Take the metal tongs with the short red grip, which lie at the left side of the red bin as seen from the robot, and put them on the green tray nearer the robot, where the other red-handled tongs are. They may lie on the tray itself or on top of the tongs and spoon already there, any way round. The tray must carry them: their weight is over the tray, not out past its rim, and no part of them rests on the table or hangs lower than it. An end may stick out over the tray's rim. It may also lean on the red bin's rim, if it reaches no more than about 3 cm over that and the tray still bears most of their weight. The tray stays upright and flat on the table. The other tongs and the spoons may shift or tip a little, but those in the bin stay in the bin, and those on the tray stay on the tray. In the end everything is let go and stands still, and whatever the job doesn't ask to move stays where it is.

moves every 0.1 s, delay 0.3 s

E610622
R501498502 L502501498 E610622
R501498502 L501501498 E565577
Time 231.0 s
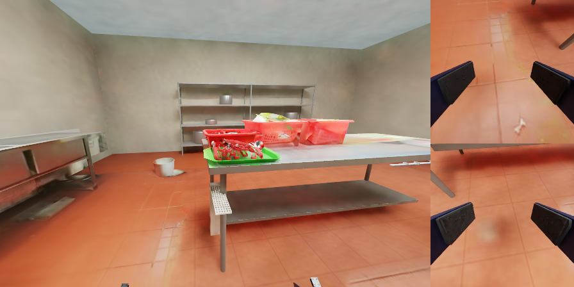C512 R601695372501568574600500500086e603645242 L406700367500570572600500500086e401645240 E502514

R501499501 L501501498 E517521
L501501498
hold
R500493500e500493500 L501494499e500493500
R500485500e500486500 L500486499e500486500
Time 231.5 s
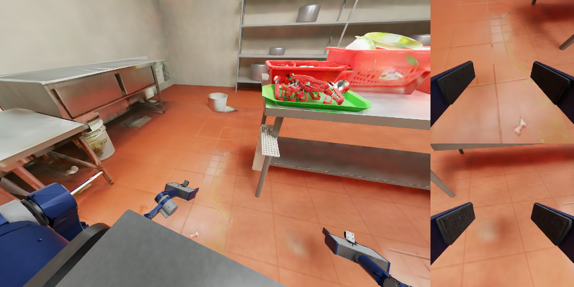C537 R644690320528568568592500462086e596639200 L461694390527570567593500463086e408639273 E522536

R500482500e500482500 L500482500e500482500
R500482500e500482500 L500483500e500482500
R500482500e500482500 L500482500e500482500
R500482500e500482500 L500482499e500482500
R500482500e500482500 L500482499e500482500
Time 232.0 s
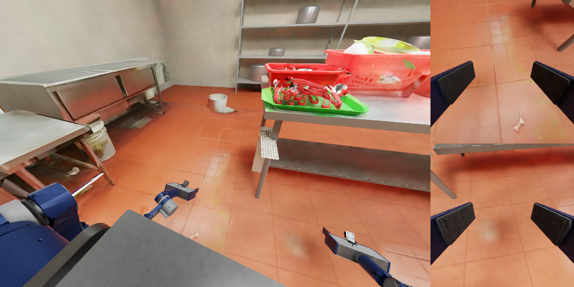C537 R644690320528568568592500462086e596639200 L461694390527570567593500463086e408639273 E522536

R500482500e500482500 L500482500e500482500
R500482500e500482500 L500483500e500482500
R500482500e500482500 L501483500e500482500
R500482500e500482500 L501482499e500482499
R500482500e500482500 L500482499e500482499
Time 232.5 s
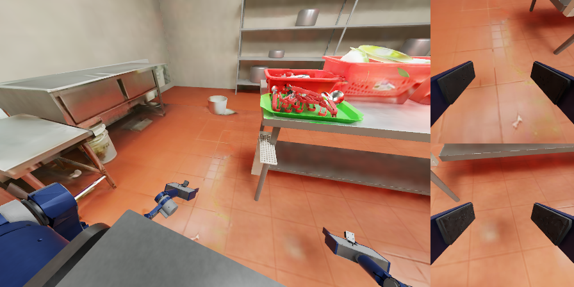C537 R644690320528568568592500462086e596639200 L461694390527570567593500463086e408639273 E522536

R500482500e500482500 L500483500e500482500
R500482500e500482500 L500482500e500482500
R500482500e500482500 L500481500e500482500
R500482500e500482500 L500483499e500482500
R500483500e500482500 L500483499e500482500
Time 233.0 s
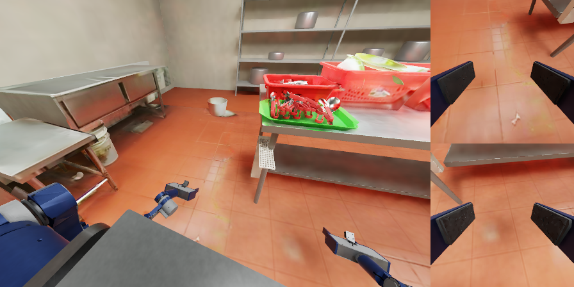C537 R644690320528568568592500462086e596639200 L461694390527570567593500463086e408639273 E522536

R500482500e500482500 L500482500e500482500
R500482500e500482500 L501482500e501482500
R500482500e500482500 L500482499e500482500
R500482500e500482500 L500482499e500482500
R500482500e500482500 L500483500e500483500
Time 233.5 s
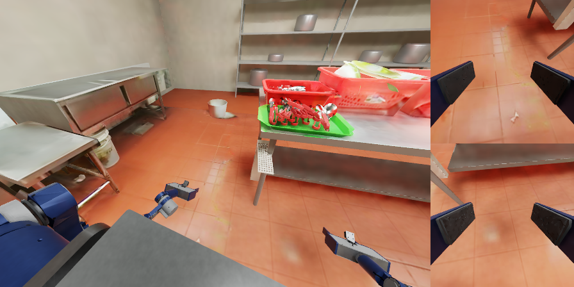C537 R644690320528568568592500462086e596639200 L461694390527570567593500463086e408639273 E522536

R500482500e500482500 L500483500e500483500
R500482500e500482500 L501482499e500482500
R500482500e500482500 L501482500e500482500
R500482500e500482500 L500482500e500482500
R500482500e500482500 L500482499e500482499
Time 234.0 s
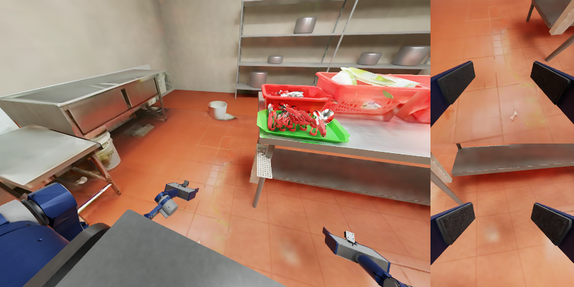C537 R644690320528568568592500462086e596639200 L461694390527570567593500463086e408639273 E522536

R500482500e500482500 L500483499e500482499
R500482500e500482500 L500483500e500482500
R500482500e500482500 L500482500e500482500
R500482500e500482500 L500482500e500482500
R500482500e500482500 L500482500e500482500
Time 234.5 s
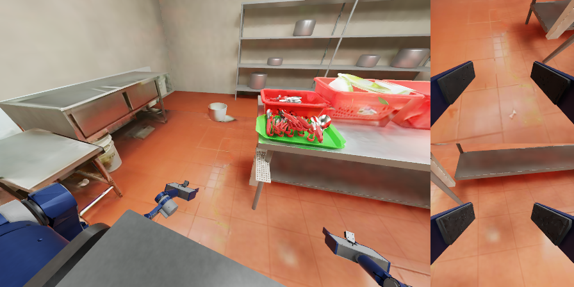C537 R644690320528568568592500462086e596639200 L461694390527570567593500463086e408639273 E522536

R500482500e500482500 L500482499e500482499
R500482500e500482500 L500482499e500482499
R500482500e500482500 L500482500e500482500
R500482500e500482500 L500483500e500482500
R500483500e500482500 L500483500e500482500
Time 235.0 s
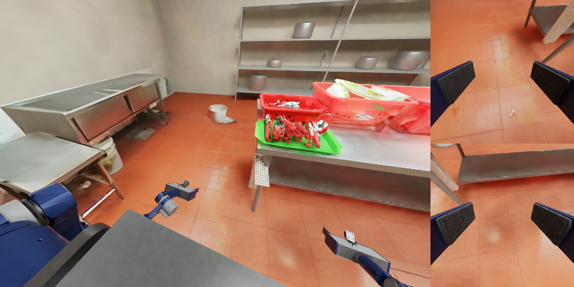C537 R644690320528568568592500462086e596639200 L461694390527570567593500463086e408639273 E522536

R500482500e500482500 L500482499e500482500
R500482500e500482500 L501482499e500482500
R500482500e500482500 L501482500e500482500
R500482501e500483500 L500482500e500483500
R500482501e500482500 L500482499e500482499
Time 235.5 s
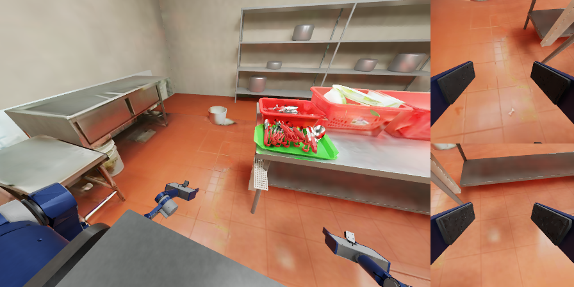C537 R644690320528568568592500462086e596639200 L461694390527570567593500463086e408639273 E522536

R500482500e500482500 L500483499e500482499
R500481500e500482500 L500483500e500482500
R500482500e500482500 L500482500e500482500
R500482500e500482500 L500481500e500482500
R500482500e500482500 L500482500e500482500
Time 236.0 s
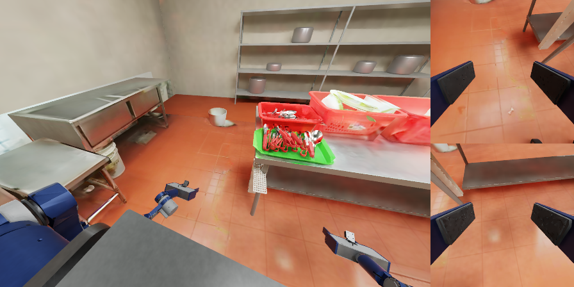C537 R644690320528567568592500462086e596639200 L461694390527570567593500463086e408639273 E522536

R500482500e500482500 L500483499e500482500
R500482500e500482500 L500483499e500482500
R500482500e500482500 L501482500e500482500
R500482500e500482500 L500482500e500482500
R500482500e500482500 L500482500e500482500
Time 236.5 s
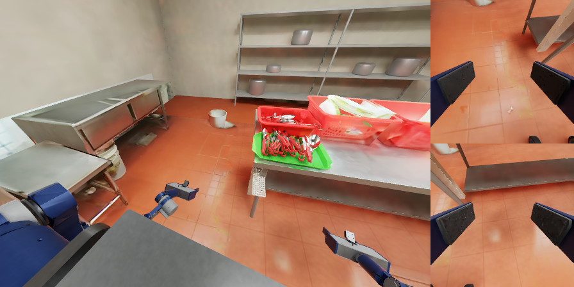C537 R644690320528567568592500462086e596639200 L461694390527570567593500463086e408639273 E522536

R500482500e500482500 L500482499e500482500
R500482500e500482500 L500482499e500482499
R500482500e500482500 L500483500e500482500
R500482500e500482500 L500483500e500482500
R500482500e500482500 L500482500e500482500
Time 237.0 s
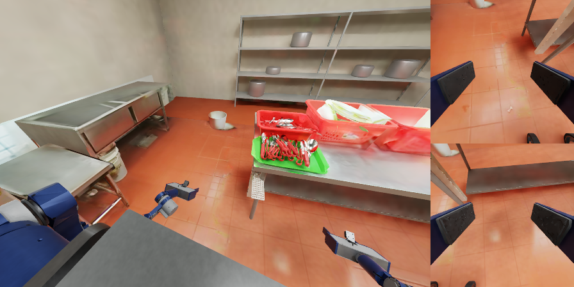C537 R644690320528567568592500462086e596639200 L461694390527570567593500463086e408639273 E522536

R500488500e500488500 L501488500e500488500
R500495500e500495500 L501495499e500496500
Re500499500 Le500499499
Re500499500 Le500499500
Re500499500 Le500499500
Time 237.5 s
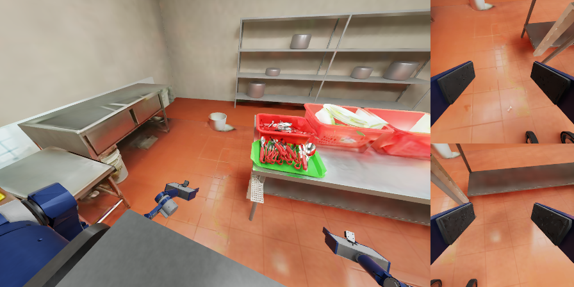C537 R644689320528567568592500462086e596639200 L461694390527569567593500463086e408639274 E522536

Re500499500 Le501499500
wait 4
L500492502499499500500
L501484504498498500500
L503467507496496501500
L504452510495494501500
L507439515495493500500
L506434515493492501500
L506432515493492501500
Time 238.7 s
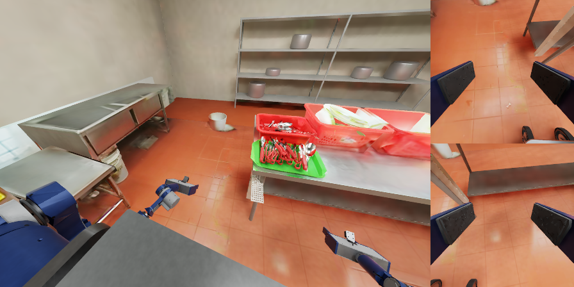C537 R644689320528567568592500462086e596639200 L461688391523573564594500466086e410639277 E522536

L507430516493492501500
L507432515493492501500
L507431516493492500500
L507429516493491501500
L507429516494491501500
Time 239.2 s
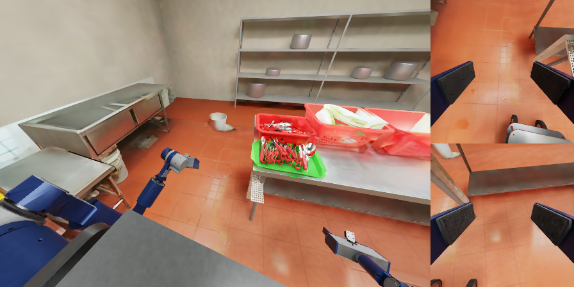C537 R644689320528567568592500462086e596639200 L464650399512582556598498482086e429630305 E522536

L508429516494492501500
L507431515493492501500
L506435514494493500500
L505441512495494500500
L504459508496495501500
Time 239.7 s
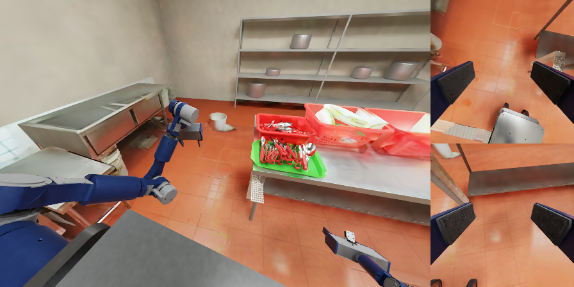C537 R644689320528567568592500462086e596639200 L467618406502588547600499497086e446605330 E522536

L503474505498497500500
L501488502
L500496501
hold
hold
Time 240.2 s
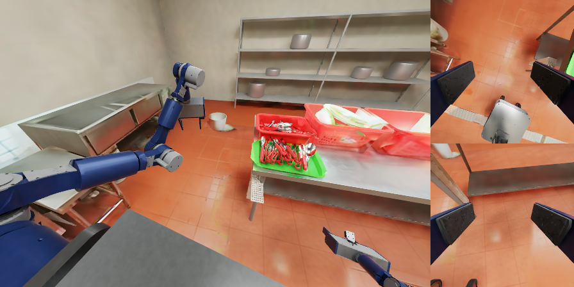C537 R644689320528567568592500462086e596639200 L470593411498592538600499508086e453576341 E522536

B505500495
B510501489
B515501485
B518501482
B519502481
B519502481
B519502481
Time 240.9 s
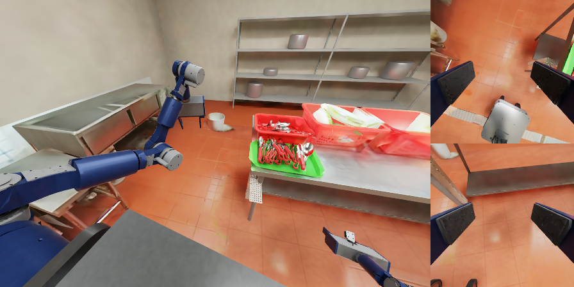C537 R644689320528567568592500462086e596639200 L470592411498592538600499508086e452575341 E522536

B519502480
B519502480
B519502480
B519502480
B519502480
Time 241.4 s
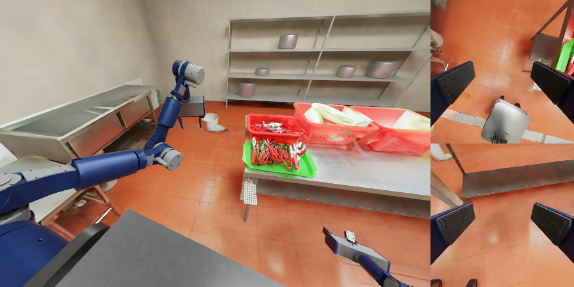C537 R644689320528567568592500462086e596639200 L470592411498592538600499508086e452575341 E522536

B519502480
B520502480
B520502480
B520502480
B519502481
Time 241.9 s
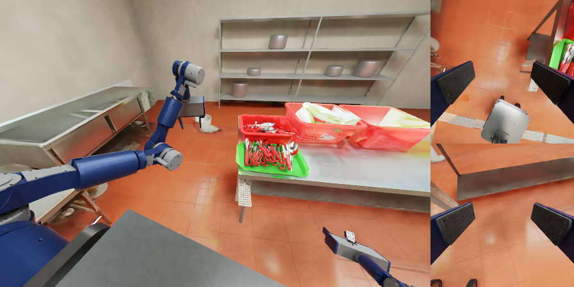C537 R644689320528567568592500462086e596639200 L470592411498592538600499508086e452575341 E522536

B519502481
B519501481
B519501480
B519501480
B519501480
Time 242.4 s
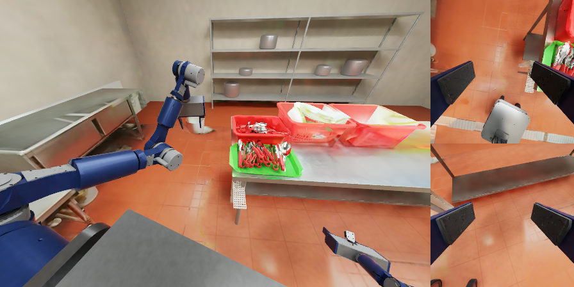C537 R644689320528567568592500462086e596639200 L470592411498592538600499508086e452575341 E522536

B519501480
B520501480
B520500480
B520500480
B519500481
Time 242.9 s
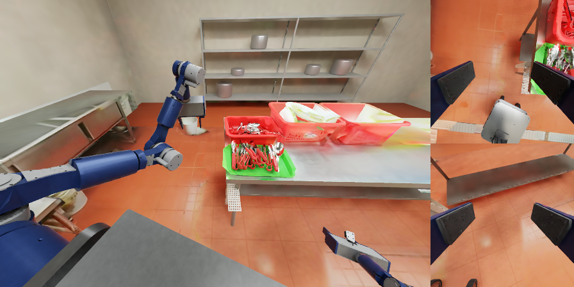C537 R644689320528567568592500462086e596639200 L470592411498592538600499508086e453575341 E522536

B519501481
B519501481
B519501480
B520501480
B520501480
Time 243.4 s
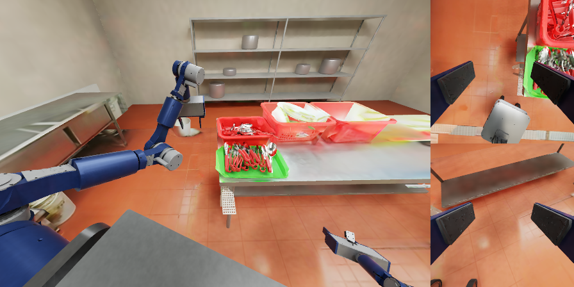C537 R644689320528567568592500462086e596639200 L470592411498592538600499508086e453575341 E522536

B520501480
B519501480
B519501480
B519501480
B519501480
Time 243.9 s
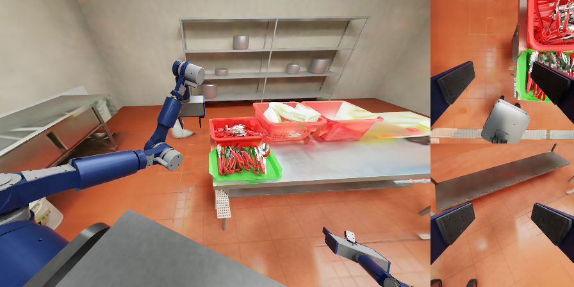C537 R644689320528567568592500462086e596639200 L470592411498592538600499508086e453575341 E522536

B520501480
B520501481
B520501481
B520501480
B519501480
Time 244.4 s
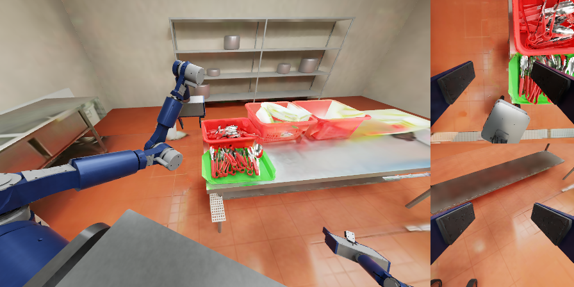C537 R644689320528567568592500462086e596639200 L470592411498592538600499508086e453575341 E522536

B519501480
B519501480
B519501480
B520501481
B520501481
